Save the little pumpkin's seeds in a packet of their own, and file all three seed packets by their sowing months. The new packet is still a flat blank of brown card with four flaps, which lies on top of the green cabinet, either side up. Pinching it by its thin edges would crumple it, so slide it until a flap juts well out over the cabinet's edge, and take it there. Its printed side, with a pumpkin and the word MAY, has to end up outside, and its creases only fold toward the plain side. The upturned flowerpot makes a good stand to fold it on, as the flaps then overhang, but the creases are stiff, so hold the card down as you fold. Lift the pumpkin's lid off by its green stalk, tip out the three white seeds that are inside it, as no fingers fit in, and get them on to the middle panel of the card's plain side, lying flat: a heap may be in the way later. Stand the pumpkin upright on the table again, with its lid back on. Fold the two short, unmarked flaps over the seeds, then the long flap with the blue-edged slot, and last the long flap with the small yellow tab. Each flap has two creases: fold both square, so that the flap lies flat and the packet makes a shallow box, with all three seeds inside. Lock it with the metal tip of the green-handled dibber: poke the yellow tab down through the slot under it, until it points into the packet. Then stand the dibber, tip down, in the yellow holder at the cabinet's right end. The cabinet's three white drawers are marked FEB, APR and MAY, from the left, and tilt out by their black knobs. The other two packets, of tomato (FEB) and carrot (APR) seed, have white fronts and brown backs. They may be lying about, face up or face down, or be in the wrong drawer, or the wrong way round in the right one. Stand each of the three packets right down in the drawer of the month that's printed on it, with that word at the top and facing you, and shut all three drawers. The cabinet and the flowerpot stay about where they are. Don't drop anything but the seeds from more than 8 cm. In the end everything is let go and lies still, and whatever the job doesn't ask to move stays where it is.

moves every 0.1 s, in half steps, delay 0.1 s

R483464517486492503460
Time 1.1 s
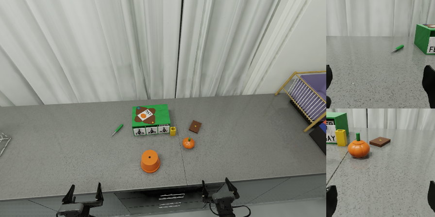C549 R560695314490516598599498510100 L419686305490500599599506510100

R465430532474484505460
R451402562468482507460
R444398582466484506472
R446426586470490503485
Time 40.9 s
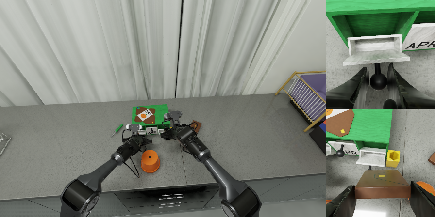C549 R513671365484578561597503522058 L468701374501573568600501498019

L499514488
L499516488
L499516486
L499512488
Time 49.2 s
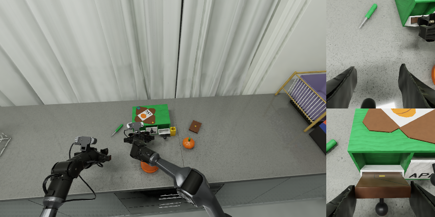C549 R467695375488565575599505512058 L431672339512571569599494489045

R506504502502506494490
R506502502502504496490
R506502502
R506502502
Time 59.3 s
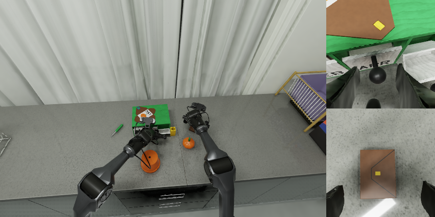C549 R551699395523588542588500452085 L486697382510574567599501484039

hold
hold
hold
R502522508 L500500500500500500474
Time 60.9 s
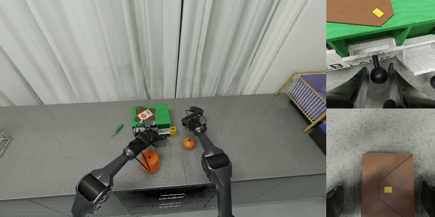C549 R551713400522588543588501453085 L486698379510574567599501484019

R508498498 L501522478
R504496498 L501522480
R502496500 L501522482
R500494500 L501520484
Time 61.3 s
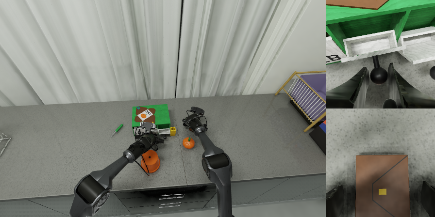C549 R552713400523588542588500452085 L486700376510573567599501484019

R500494500 L501522486
R500496500 L501524484
R500496500 L501522486
R500496500 L501520488
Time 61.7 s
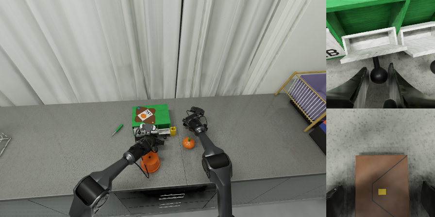C549 R552713400523588542588500452085 L486702375510573568599501484019

L500516492
L500514492
L500514492
L500514492
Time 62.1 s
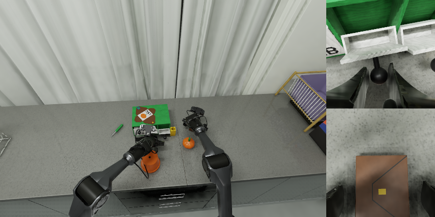C549 R552713400523588542588500452085 L486702374510573568599501484019

L500514494
L498510496
L498508498
L498506498
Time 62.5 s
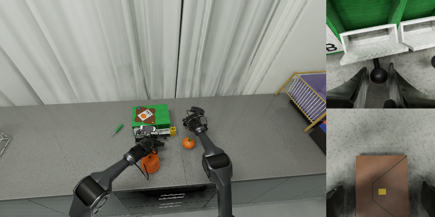C549 R552713400523588542588500452085 L486703374510573567599501484019

L498504498
hold
hold
hold
R500500500502500500466 L500502500500500500527
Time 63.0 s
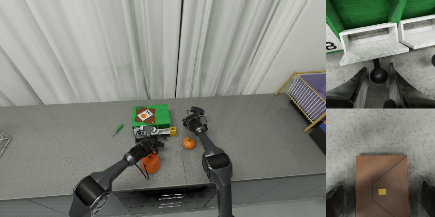C549 R552713400523588542588500452085 L486704373510573567599501484019

R500500500502500500466 L498502500500500500527
R500500500500500500479 L500498502500500500516
R498502500500500500493 L500496504
R498502500500500500493 L502496504
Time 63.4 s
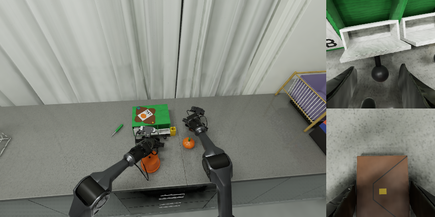C549 R552712400523587543588501452058 L486704373510574567599501485045

R498502500500500500493 L502496504
L502496504
L497476482
L492456460502502502500
L494460462
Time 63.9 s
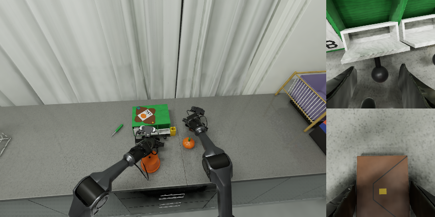C549 R552712400523587543588501452058 L486703372510573567599501485045

R498474498 L496452450508510510500
R498444496 L495446438515518521500
R489430473500498508490 L493446436519520527500
R478428451499498516490 L492448446519520527500
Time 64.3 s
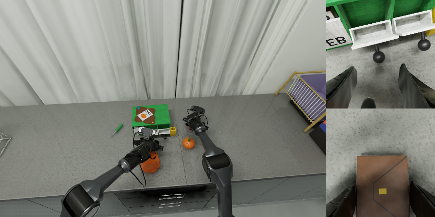C549 R553709399523587543588500452058 L485694364510570570597507479045

R471436439497496520504 L492458454517518525500
R465452430495496522500 L490464456515516525500
R461462426493494522490 L490466458517516525500
R457466422493494524490 L490466460517516527500
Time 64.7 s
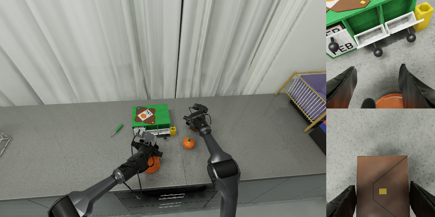C549 R550697390515589544587509452058 L486685356511564576593520470045

R465478442493494518504 L491478470513512523500
R460480444493494520500 L489480471511512523500
R453480442491494524490 L487478467513512525500
R445476433491494528490 L488472463515514527500
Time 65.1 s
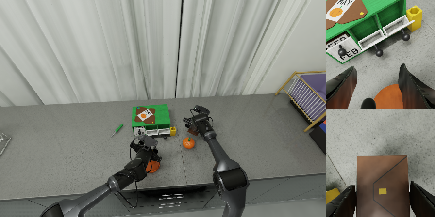C549 R545690380505590543587517453058 L486679350513558580588531464045

R452484448493494522504 L489480471513510523500
R446486452493494524500 L489480473513510525500
R436486451491492530490 L487480469515512527500
R424482447488492534490 L488474465517514531500
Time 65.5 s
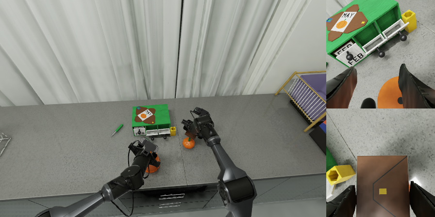C549 R539685372494591542585527454058 L486673344515553583582541459045

R436490459491492528504 L489482475513510525500
R430490463491492530500 L487482475513510527500
R422490462488492534490 L487478469515510529500
R410486458488492538490 L488472465519512531500
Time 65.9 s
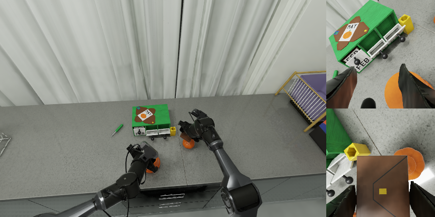C549 R531680365481590540582537456058 L485667338518548586574551456045

R404482456488492542504 L488470463521514533500
R402482456488492542500 L488470465521514533500
R402480458488492542490 L490470465521514533500
R402478460488492544490 L490470465521514533500
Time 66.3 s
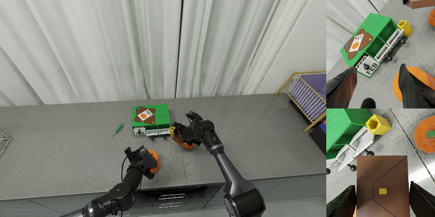C549 R519675358465586537576549457058 L485660330522541588562564455045

R400476461488492546504 L490470465520514535500
R400474463490494546500 L491470468522512535500
R400472461490494546490 L493484482517506527500
R400470463490494546490 L496500498511500521500
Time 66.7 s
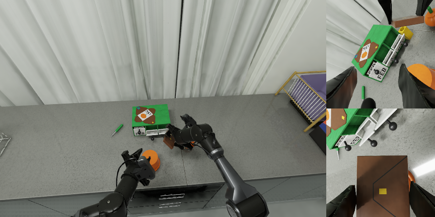C549 R507670350448579533567561458058 L484652323527535589550574455045

R403472466490494544504 L498510506505496516500
R423480477490494536500 L500514508505496514500
R433482481491496532490 L500514510505496512500
R439482483491496530490 L500514510503496512500
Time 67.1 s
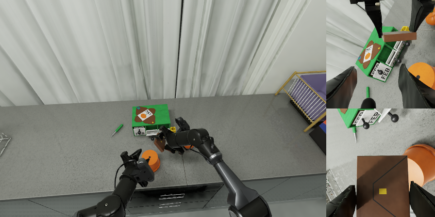C549 R497666345436571530558570458058 L483651322527534590547577456045

R439482485491496528504 L502512508504496510500
R443484487491496526500 L502512506502496508500
R448486490491498524490 L504508504
R454490492491498524490 L502506502
